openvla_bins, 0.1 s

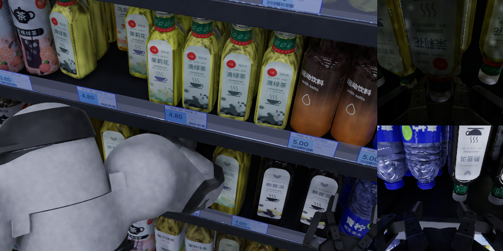R 281 140 796, 35 -80 48, -93 -25 26, 56. L 63 -94 1087, 52 -74 42, -84 -37 39, 33. Camera 809, 0 -72 -70

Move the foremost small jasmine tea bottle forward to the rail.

128 128 128 128 128 128 169 128 128 128 128 128 128 0
